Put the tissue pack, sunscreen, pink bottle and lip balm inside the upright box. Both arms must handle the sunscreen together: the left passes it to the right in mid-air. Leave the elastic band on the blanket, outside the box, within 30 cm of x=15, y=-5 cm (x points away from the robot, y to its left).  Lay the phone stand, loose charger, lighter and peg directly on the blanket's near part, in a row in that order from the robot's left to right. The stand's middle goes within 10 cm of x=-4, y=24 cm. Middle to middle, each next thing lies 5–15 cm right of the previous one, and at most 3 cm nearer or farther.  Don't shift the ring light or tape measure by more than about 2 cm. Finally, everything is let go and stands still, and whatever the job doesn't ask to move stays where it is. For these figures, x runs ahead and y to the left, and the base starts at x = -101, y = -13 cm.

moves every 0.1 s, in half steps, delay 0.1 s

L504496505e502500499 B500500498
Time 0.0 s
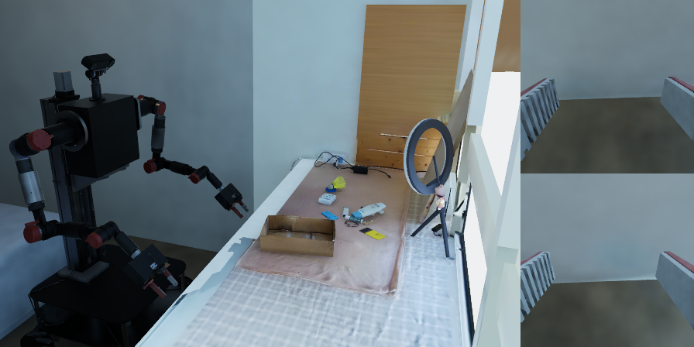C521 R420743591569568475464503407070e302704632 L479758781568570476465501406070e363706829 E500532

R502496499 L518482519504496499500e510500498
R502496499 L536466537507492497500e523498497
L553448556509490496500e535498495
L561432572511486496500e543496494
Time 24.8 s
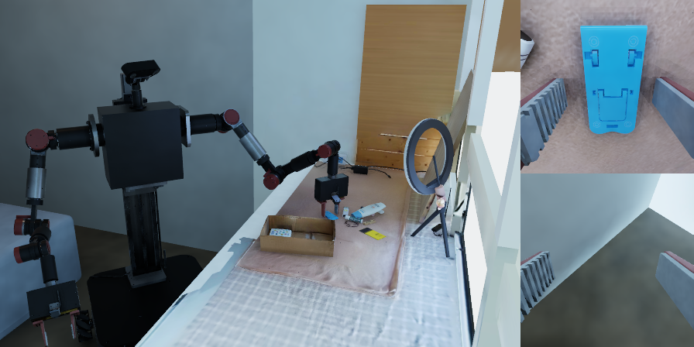C521 R351743525534568434410503457070e291704636 L573717692500600501411500454059e518679715 E528546

L500508500
L500504500499502498460
L500502500499502498460
L500500500500500500460
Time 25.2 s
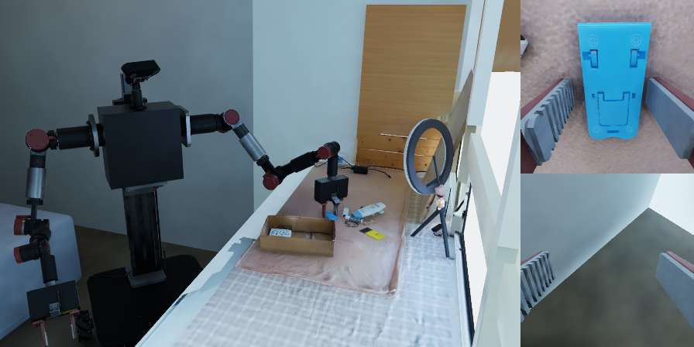C521 R351743525534568434410503457070e291704636 L573718692500600501411501454043e518680715 E528546

L500500500501500502463
L500500500500500500466
L500500500500500500466
L500500500500500500466
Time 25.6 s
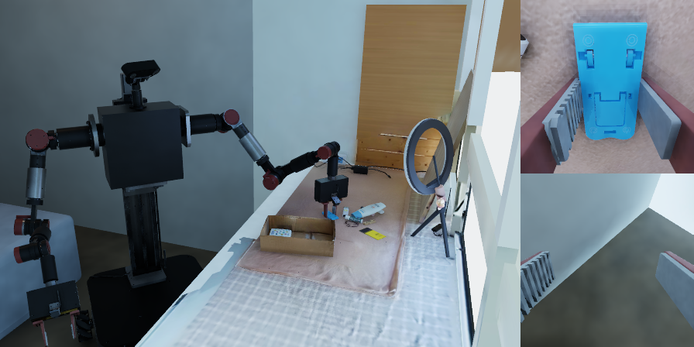C521 R351743525534568434410503457070e291704636 L573718692500600501411501455035e518680715 E528546

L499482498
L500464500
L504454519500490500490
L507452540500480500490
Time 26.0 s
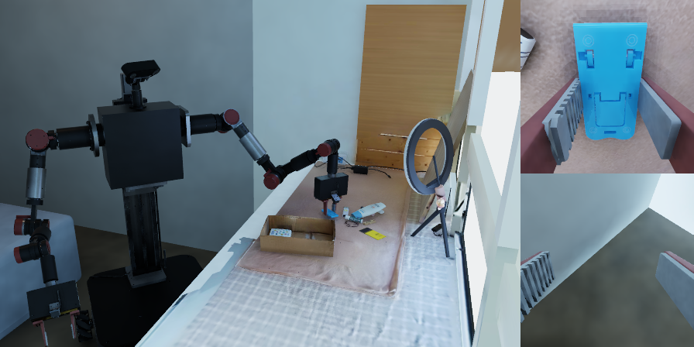C521 R351743525534568434410503457070e291704636 L573715692500600501411500455035e519679714 E528546

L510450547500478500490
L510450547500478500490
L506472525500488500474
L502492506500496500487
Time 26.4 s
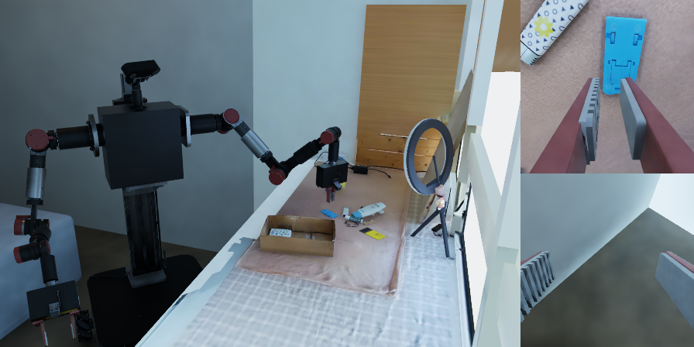C521 R351743525534568434410503457070e291704636 L575704702499600501419500441007e523675716 E528546

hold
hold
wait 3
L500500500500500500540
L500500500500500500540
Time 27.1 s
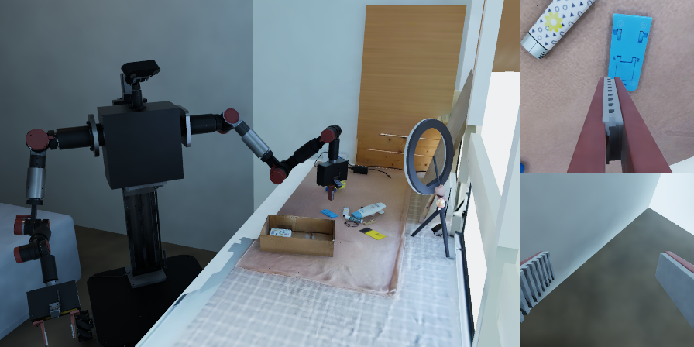C521 R351743525534568434410503457070e291704636 L575703703500600501420501440004e523674716 E528546

L500500500500500500540
L500500500500500500538
L500500500500500500526
L500500500500500500514
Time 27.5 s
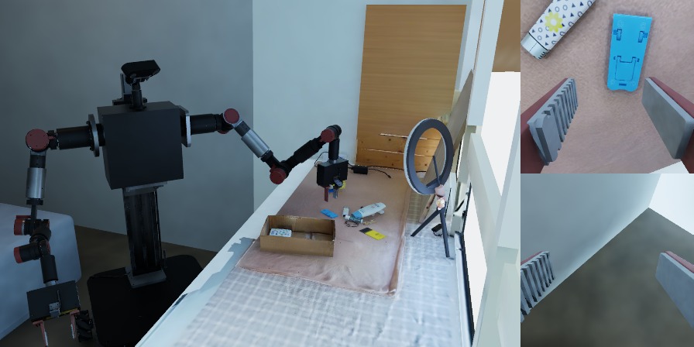C521 R351743525534568434410503457070e291704636 L575703703500600501420501440050e524674716 E528546

hold
hold
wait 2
L499512496500502500500
L497522490500506500500
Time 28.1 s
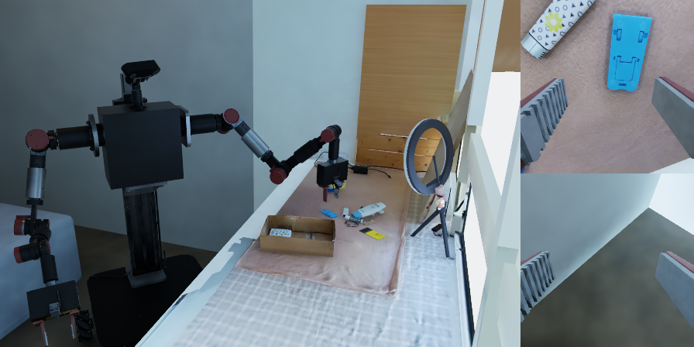C521 R351743525534568434410503457070e291704636 L575703703500600501420501440058e524674716 E528546

L494524489500506500500
L493526488500506500500
L496518491
L497518492500504500500
